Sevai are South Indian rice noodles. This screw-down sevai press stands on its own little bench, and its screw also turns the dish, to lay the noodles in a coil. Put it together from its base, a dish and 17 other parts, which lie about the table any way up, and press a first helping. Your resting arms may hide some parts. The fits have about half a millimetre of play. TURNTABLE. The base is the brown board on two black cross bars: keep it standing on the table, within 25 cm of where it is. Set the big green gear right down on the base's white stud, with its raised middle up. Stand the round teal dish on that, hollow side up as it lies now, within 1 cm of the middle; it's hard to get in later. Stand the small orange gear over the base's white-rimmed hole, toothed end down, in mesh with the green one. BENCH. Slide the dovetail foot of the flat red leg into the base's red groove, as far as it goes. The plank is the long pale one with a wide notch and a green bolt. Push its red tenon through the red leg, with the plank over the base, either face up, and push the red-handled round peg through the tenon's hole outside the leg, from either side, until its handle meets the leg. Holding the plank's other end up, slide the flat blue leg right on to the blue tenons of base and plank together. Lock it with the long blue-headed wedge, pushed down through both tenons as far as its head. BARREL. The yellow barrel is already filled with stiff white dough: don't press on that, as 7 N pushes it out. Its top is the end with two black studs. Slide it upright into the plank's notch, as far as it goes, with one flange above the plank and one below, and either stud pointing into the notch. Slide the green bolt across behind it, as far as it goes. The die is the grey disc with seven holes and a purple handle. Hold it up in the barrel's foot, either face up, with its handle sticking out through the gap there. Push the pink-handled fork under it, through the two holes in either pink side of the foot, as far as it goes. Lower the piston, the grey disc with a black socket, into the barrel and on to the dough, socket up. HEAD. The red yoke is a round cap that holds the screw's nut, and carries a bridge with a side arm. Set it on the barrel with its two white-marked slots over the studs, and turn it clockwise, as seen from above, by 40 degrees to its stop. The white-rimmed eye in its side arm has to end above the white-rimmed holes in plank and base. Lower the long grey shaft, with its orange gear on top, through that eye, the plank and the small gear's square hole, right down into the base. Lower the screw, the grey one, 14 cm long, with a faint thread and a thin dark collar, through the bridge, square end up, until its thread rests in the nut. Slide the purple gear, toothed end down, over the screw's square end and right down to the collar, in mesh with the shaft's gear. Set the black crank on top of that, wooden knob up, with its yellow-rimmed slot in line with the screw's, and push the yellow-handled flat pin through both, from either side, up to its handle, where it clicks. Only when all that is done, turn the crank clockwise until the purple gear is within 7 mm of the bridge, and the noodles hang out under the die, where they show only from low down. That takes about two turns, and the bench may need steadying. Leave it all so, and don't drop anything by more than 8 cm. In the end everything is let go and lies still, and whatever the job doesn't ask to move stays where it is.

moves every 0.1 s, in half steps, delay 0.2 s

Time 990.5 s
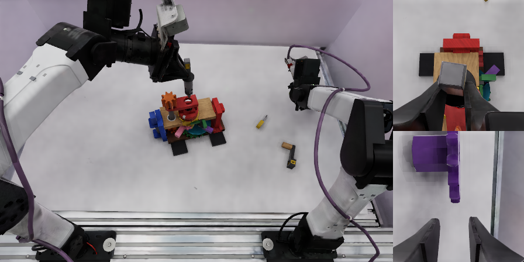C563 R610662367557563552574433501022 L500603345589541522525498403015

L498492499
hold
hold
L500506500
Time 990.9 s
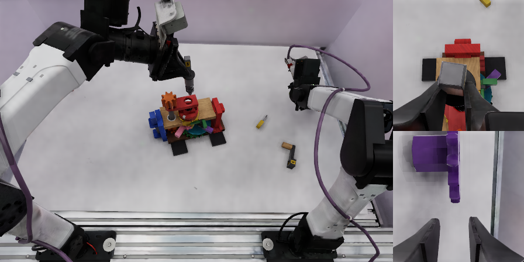C563 R610662367557563552574433501022 L500601344589539522524500403015

L500506500
L500504500
L498504500
L498504500
L498504500
L500504500
L500504500
L500504500
L498504500
L498504500
L498504500
L500504500
L500504500
L500504500
L498504500
L499504502
L499504502
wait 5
L500508502
L500514500
L500518500
L500524500
L500522502
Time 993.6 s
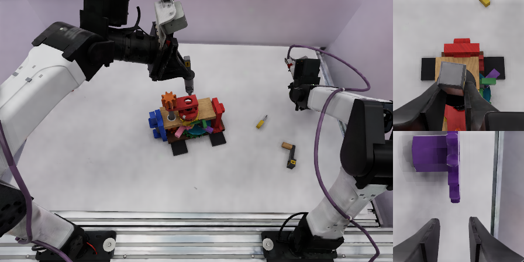C563 R610662367557563552574433501022 L500601344589540522524499403015

L501516504
L501508504506500499490
L503500503505500497490
L502496501505500497490
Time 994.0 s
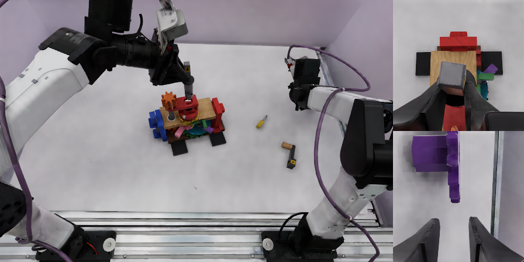C563 R610662367557563552574433501022 L499605344589541521524497403015

L500496502505500497490
hold
hold
L501494498
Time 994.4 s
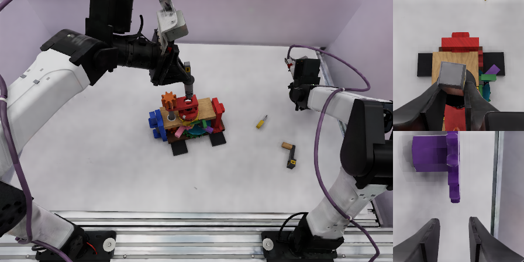C563 R610662367557563552574433501022 L500606344589541522524498403015

L500492498
L500492498
L500496500
hold
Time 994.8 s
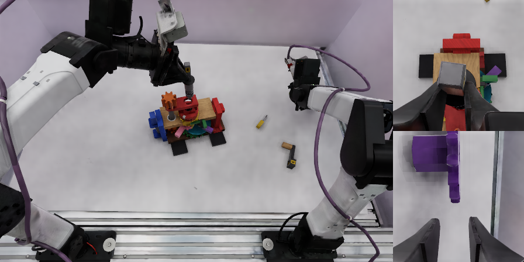C563 R610662367557563552574433501022 L500605344589540522525499403015

L502504500
L502504500
L501510496497506505490
L500514492496510507490
L500516492494512508490
L503512495496514507490
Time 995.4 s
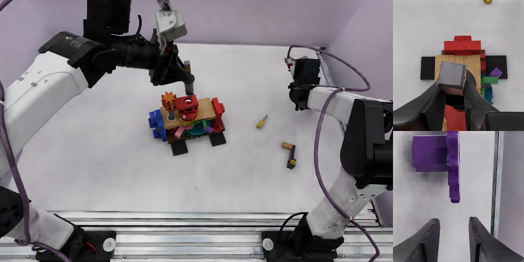C563 R610662367557563552574433501022 L499605344589539522525500403015

L506514499496516507490
L508518498494518508490
L511516501496518507490
L511512503498516507490
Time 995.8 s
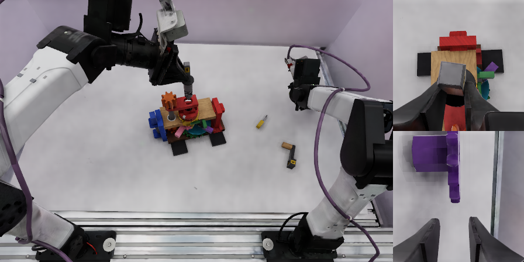C563 R610662367557563552574433501022 L499604343589542519521500402015

L509512502497514505490
L506512499497512503490
L505512497496510501490
L505512497496508501490
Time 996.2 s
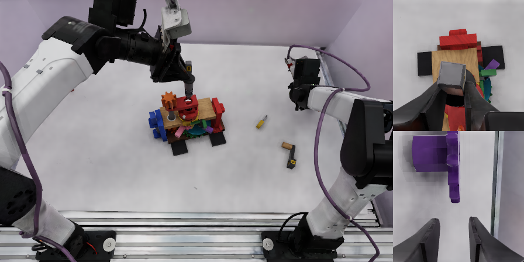C563 R610662367557563552574433501022 L500605344588544516517500402015

L506510501496508501490
L506510501496508501490
L506510501498506500490
L501510498
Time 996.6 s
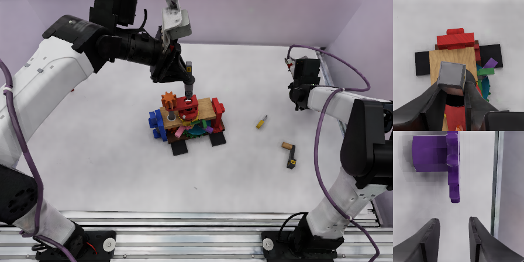C563 R610662367557563552574433501022 L500605344588545514516499401015

L499504496
hold
hold
hold
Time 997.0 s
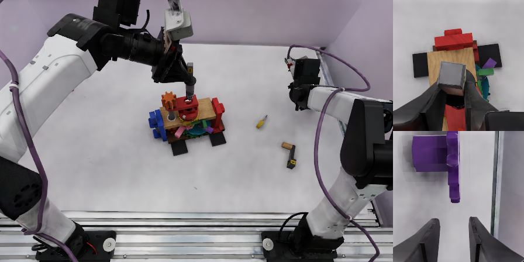C563 R610662367557563552574433501022 L501606344589545511513499401015

hold
hold
hold
hold
L500496500
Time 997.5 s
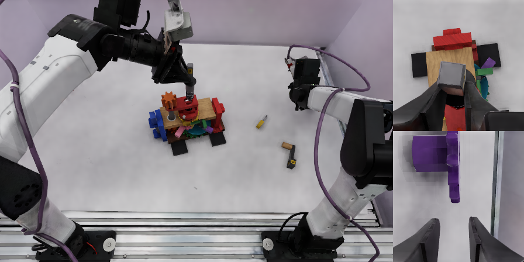C563 R610662367557563552574433501022 L501607344589545511513498401015

L500494500
L500494500
L500494500
L500494502
L500494502
L500494500
L500494502
L499498502
L499500502
L497504505504500499490
L497508505
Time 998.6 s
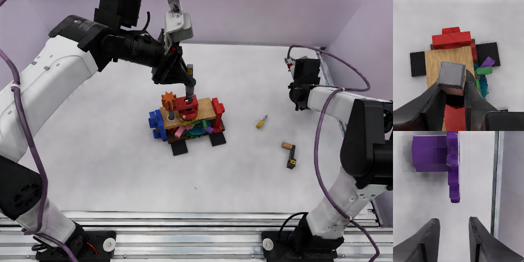C563 R610662367557563552574433501022 L501607344589545511513498401015

L497512505
L497510505506500499490
L497514505
L497516505
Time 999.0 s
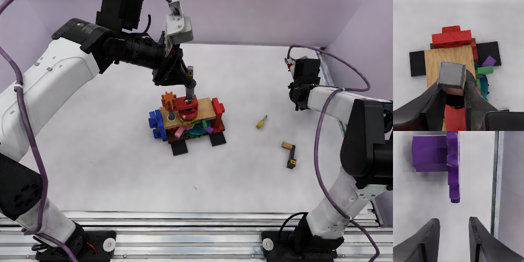C563 R610662367557563552574433501022 L501609344589545511513498401015

L497512505
L497510505
L498514500502500500490
L498520500
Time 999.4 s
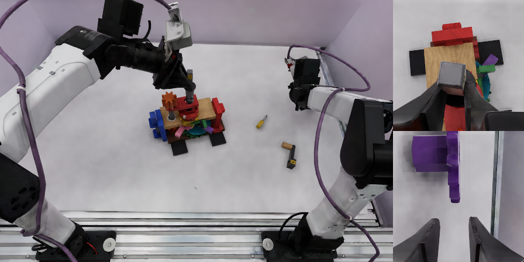C563 R610662367557563552574433501022 L501612344589545511513499401015

L498526500497500503490
L498526500
L497526503495500503490
L497526503495500503490
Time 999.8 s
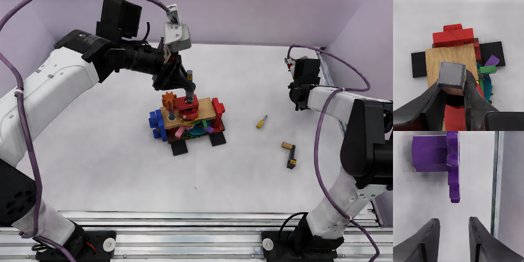C563 R610662367557563552574433501022 L501612344589543512513501401015

L499526502495500503490
L499526502495500503490
L499526502495498503490
L499526502495498503490
L498526500495498505490
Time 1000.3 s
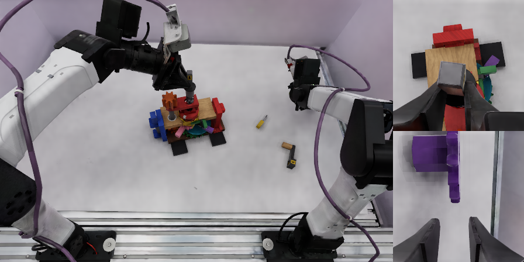C563 R610662367557563552574433501022 L501612344590543512513501401015

L499524502493498506490
L497524503493498506490
L497524503493498506490
L497522503495498505490
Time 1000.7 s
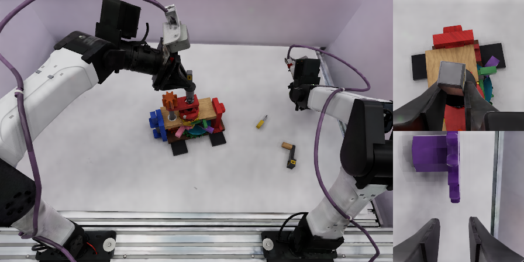C563 R610662367557563552574433501022 L501612344590542512512501401015

L498522500495498505490
L496522501495498505490
L496522501495498505490
L496520501495498505490
L498520500495498505490
L498520500495498505490
L498520500495498505490
L496520501495498505490
L496520501495498505490
L496520501495498505490
L496520501495498505490
L498500500497498503490
L498478500498500500490
L500462500
L500444498
L498430499500500502490
L495414497502500501490
L499406496509504496490
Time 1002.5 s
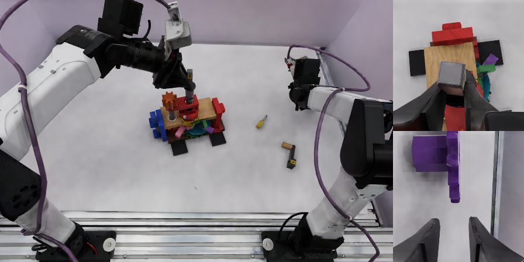C563 R610662367557563552574433501022 L501612345588546511514497401015

L501412489513504493490
L502426485514506490490
L505432488516506488490
L504432493516504488490
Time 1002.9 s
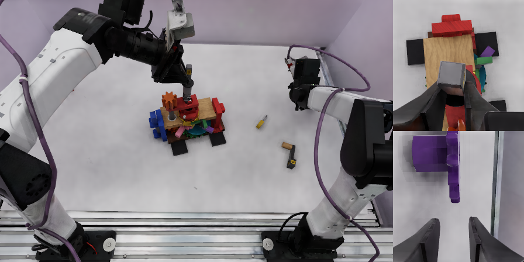C563 R610662367557563552574433501022 L500610345586550510515493401015

L504432493515504486490
L506434492516504488490
L506442492514504488490
L506450490512504489490
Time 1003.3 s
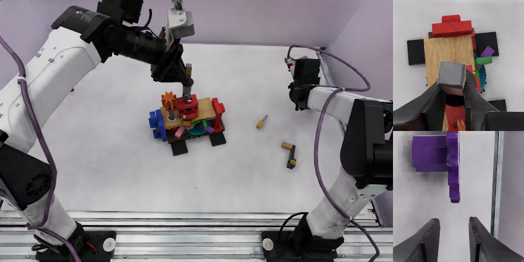C563 R610662367557563552574433501022 L500608345586550510515494401015

L502460491508504490490
L502470493506504492490
L503484497505502495490
L505496503
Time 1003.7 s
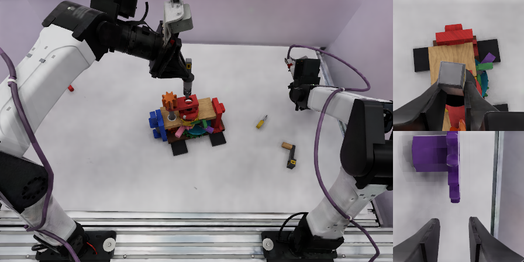C563 R610662367557563552574433501022 L500603344588547511513498401015

L503504503
L501508504
L499510502
L498510500
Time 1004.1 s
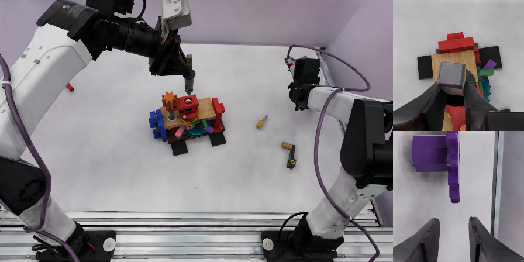C563 R610662367557563552574433501022 L500600344589544511512501401015

L498512500
L500512500
L500510500
L500510500
L498506500
L498506500
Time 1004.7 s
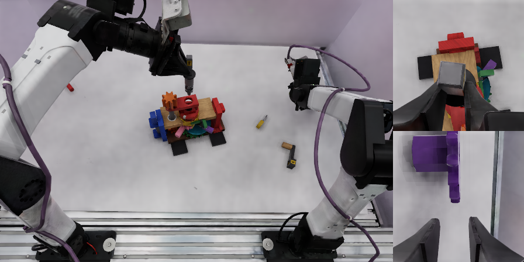C563 R610662367557563552574433501022 L500600345589544511512500401015

L498504500
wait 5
L500506500
L500514502
L500514502
L500510502
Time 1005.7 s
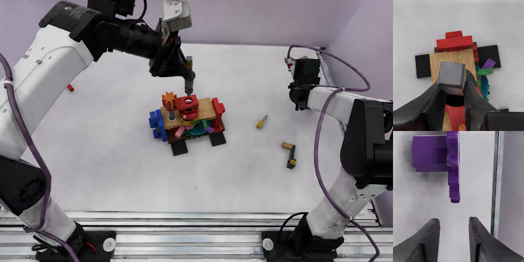C563 R610662367557563552574433501022 L500602344589545511513499401015

L500504502
L500504502
L500496502505500497490
L500488502505500497490
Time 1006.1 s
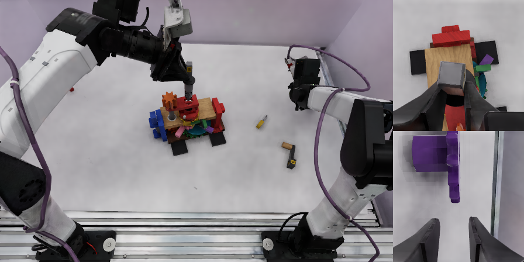C563 R610662367557563552574433501022 L500606344588546510513497401015

L500484502505500497490
L500484500505500497490
L500484500505500497490
L500484500
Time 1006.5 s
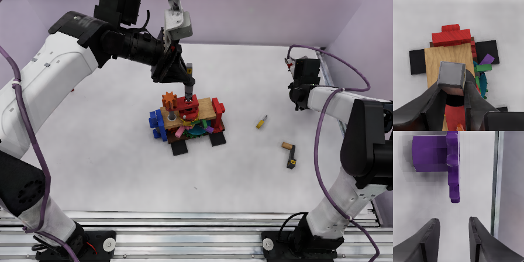C563 R610662367557563552574433501022 L500607344588546510513497401015

L502486500
L501492498
hold
hold
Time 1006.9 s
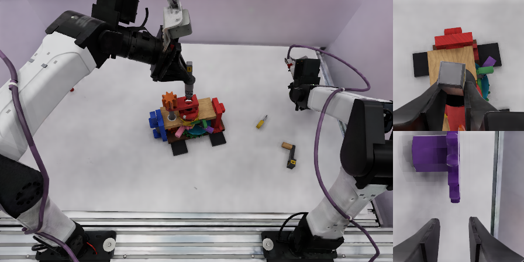C563 R610662367557563552574433501022 L500605344589545511513499401015

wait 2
L502504501500502500490
L504506501500504500490
L503508503
L503512503
L503516503
L504520501
L504524501
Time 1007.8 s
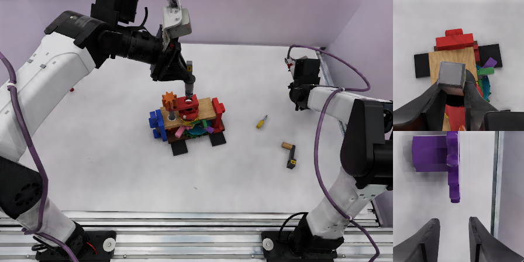C563 R610662367557563552574433501022 L500605344589544511513499401015

L504522501
L505516503504504499490
L505512505505504497490
L503514505505504497490
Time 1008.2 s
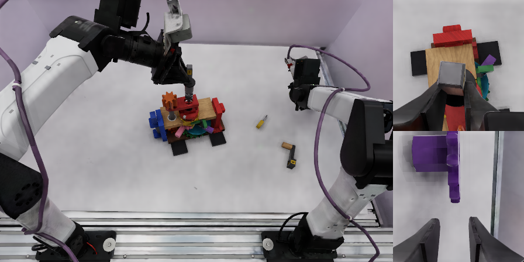C563 R610662367557563552574433501022 L501608344589545511513498401015

L503518503505504497490
L504512501505504497490
L504508499506504499490
L501510498
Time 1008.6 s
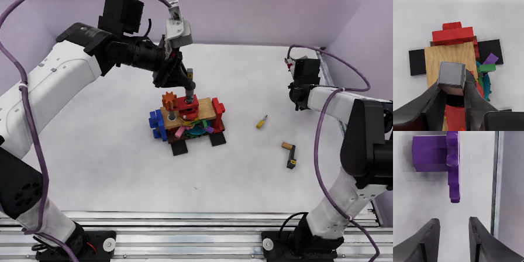C563 R610662367557563552574433501022 L501612345589545510513498401015

L501516498
L500522498500502500490
L501524498
L502524500
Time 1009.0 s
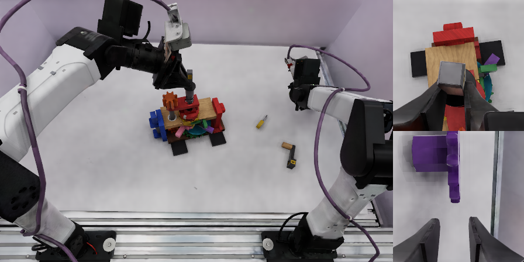C563 R610662367557563552574433501022 L501612345589544511512500401015

L502524500
L500524502495502503490
L500524502495502503490
L500524502495502503490
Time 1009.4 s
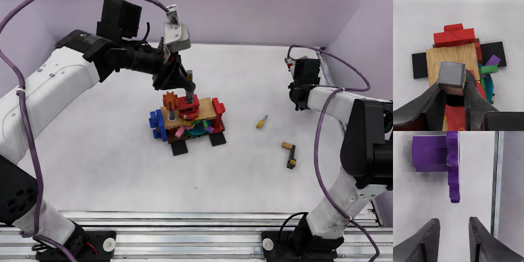C563 R610662367557563552574433501022 L501612344590543511512501401015

L500524502495502503490
L500524502495502503490
L502522500495502503490
L502522500495502503490
L500522500495502503490
L499522502495500503490
L500520502495500505490
L500520502495498505490
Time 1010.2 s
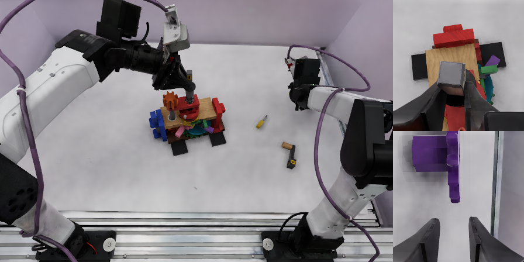C563 R610662367557563552574433501022 L501612344590542510511501401015

L500518502495498505490
L500518500497498505490
L500494500
L500470498510500498490
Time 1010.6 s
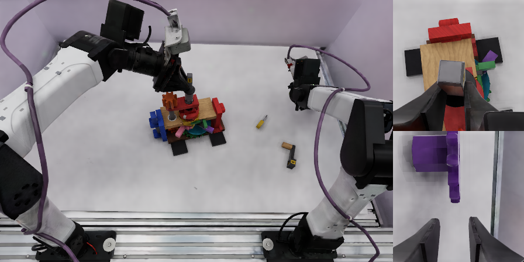C563 R610662367557563552574433501022 L501617345589545508511496401014

L500468498510500498490
L500468498509498496490
L500468498509498496490
L500470498507500496490
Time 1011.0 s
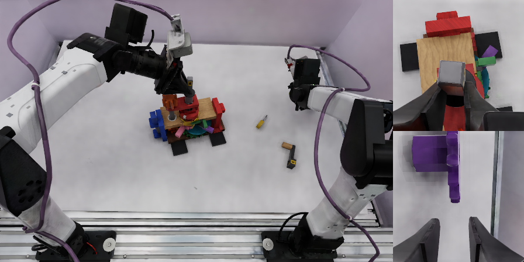C563 R610662367557563552574433501022 L501619345588546508511495401014

L500478500505500497490
L502490501
L503496503
L503498503
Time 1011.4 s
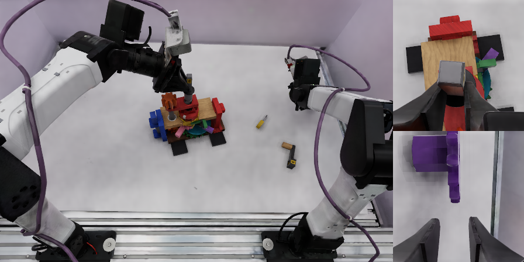C563 R610662367557563552574433501022 L500616344589545510512499401014

L503496503
L503496503
L503506503501502498490
L503512503503504497490
L503520503503506495490
L502520501501506496490
L500526498500506498490
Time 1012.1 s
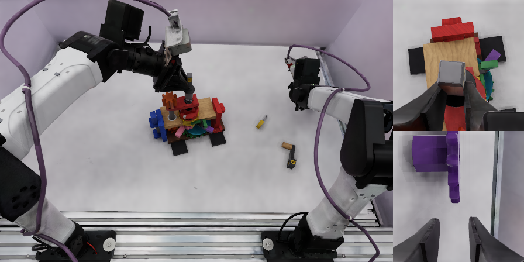C563 R610662367557563552574433501022 L501615345589545510512500401014

L497524497
L497530495
L495530495
L495520495
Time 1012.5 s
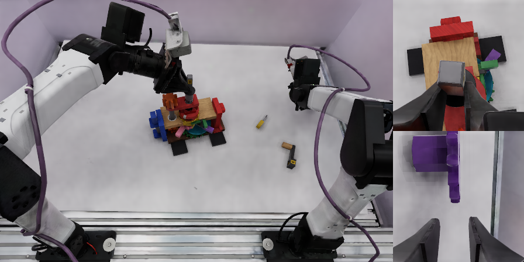C563 R610662367557563552574433501022 L501617344589544510511499401014

L497510497
L497506497499504496514
L497508495499504496507
L497508495499504496506
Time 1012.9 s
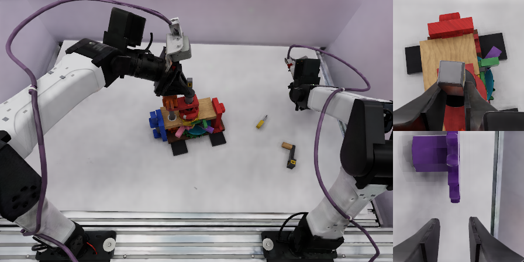C563 R610662367557563552574433501022 L501619344589545509511500401014

L498508492
L497504495
hold
hold
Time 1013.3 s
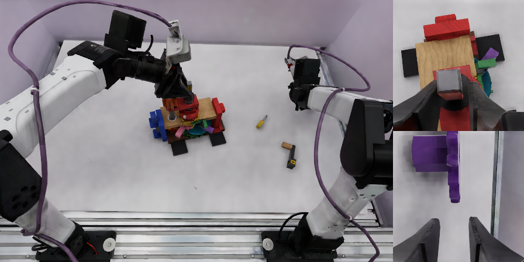C563 R610662367557563552574433501022 L501620344590543507509499400021

L496502499
hold
hold
hold
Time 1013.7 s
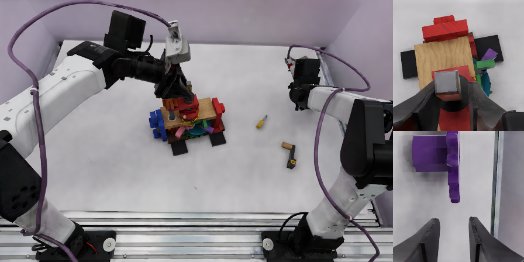C563 R610662367557563552574433501022 L501620343590543507508499400021

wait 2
L500500500500500500509
L500500500500500500509
L487492499498500500507
L472484497
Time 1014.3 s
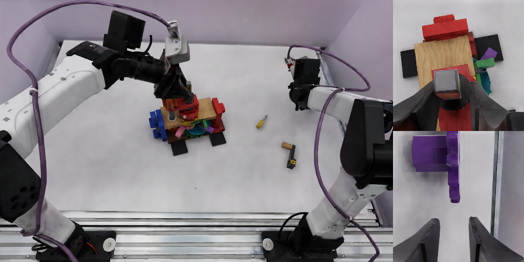C563 R610662367557563552574433501022 L501620343590543507508499400026

L452472495499498502500
L436460493499496504500
L434454500500488508500
L435452506500478510500
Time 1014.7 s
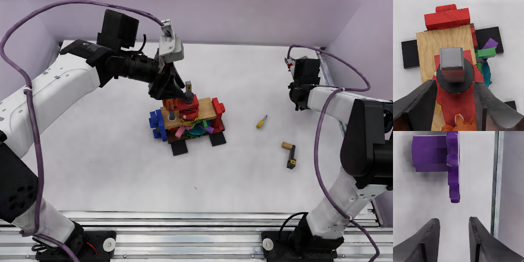C563 R610662367557563552574433501022 L496620344589544508510498401030

L431464513498468515500
L425478523497458521500
L417490533494448524500
L415498538492442525500
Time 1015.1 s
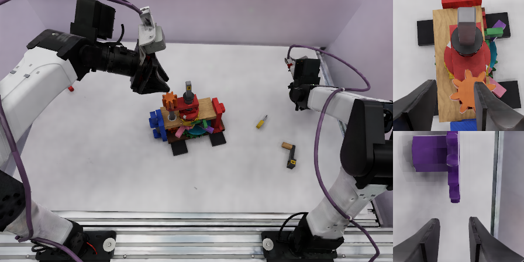C563 R610662367557563552574433501022 L486613344587546517519500402030

L413506538491438523500
L411512539493436520500
L408522537492436516500
L409526541494434516500
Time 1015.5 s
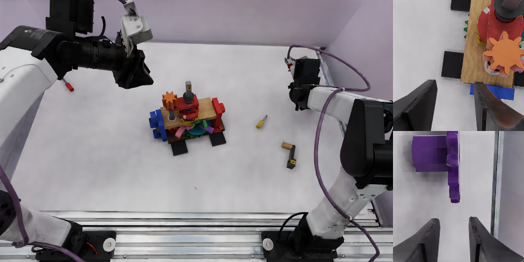C563 R610662367557563552574433501022 L474611348576554535541502409030

L411526547497434513500
L411526549499434513500
L411526549502432510500
L410524551504432509500
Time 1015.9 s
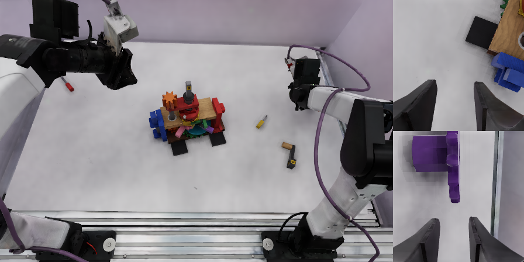C563 R610662367557563552574433501022 L462615351560561551563503422030

L410526551508432508500
L408524554510432506500
L408526552514430505500
L406526554516430504500
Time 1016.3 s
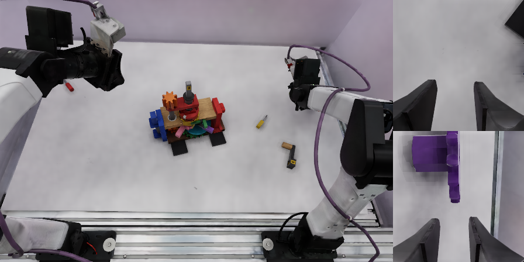C563 R610662367557563552574433501022 L450621355541564565581506442030

L408526554517430502500
L406526554519430502500
L406528554521430501500
L406534552523430501500
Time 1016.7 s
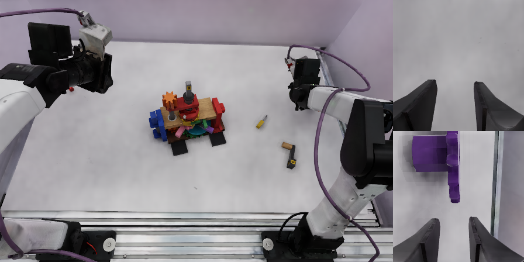C563 R610662367557563552574433501022 L439628359520564574594510467030

L408540552523430501500
L406548554525430500500
L429538546518446500500
L429540544520446499500
